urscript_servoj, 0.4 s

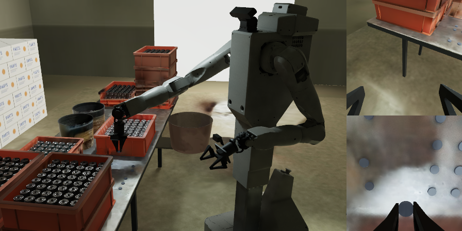R joints -50 -27 53 52 12 -40 65, 744 -217 103, 10 19 -98, 88 -48 0, 17. L joints -32 4 3 -126 5 27 0, 440 248 191, 93 1 -38, 1 -100 0, 89. Torso joints -181. Base. Camera 1105 1447 919, -36 -87 -34, -92 38 0
servoj([-0.8653, -0.4747, 0.9229, 0.9113, 0.2037, -0.7016, 1.1347]) # right
rq_move(207) # right
servoj([-0.5520, 0.0617, 0.0499, -2.2020, 0.0818, 0.4657, -0.0048]) # left
rq_move(2) # left
set_torso([-0.181])
set_base([0.000, 0.000, 0.0000])

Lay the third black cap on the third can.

servoj([-0.8041, -0.6862, 0.8412, 1.1571, 0.1928, -0.7280, 1.2311]) # right
rq_move(228) # right
set_base([0.000, 0.000, -0.0001])
